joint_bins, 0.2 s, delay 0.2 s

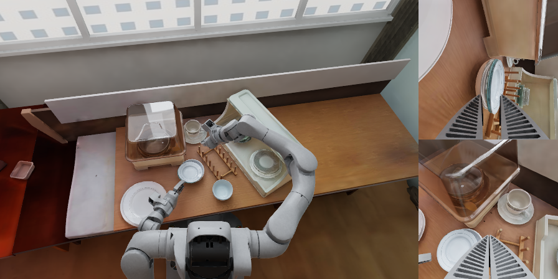R joints 17 -40 -79 -100 110 -65 -25, 576 26 251, 35 41 -85, 76 -65 0, 0. L joints 116 -6 -16 -134 -96 40 25, 402 139 82, 81 -38 -44, 41 -18 90, 31. Camera -164 23 1414, 55 -2 -84, 0 -100 3

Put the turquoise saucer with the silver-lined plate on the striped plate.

128 128 128 128 128 128 128 0 124 131 132 133 130 123 127 65
